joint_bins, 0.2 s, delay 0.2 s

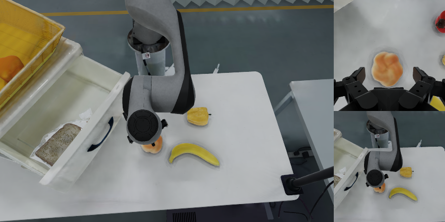R joints 6 39 -10 -87 5 106 109, 618 -28 116, -34 -1 -94, -33 94 11, 85. Camera 931 7 862, -47 5 -88, 9 100 1

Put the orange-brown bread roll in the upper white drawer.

127 128 129 128 127 128 129 255
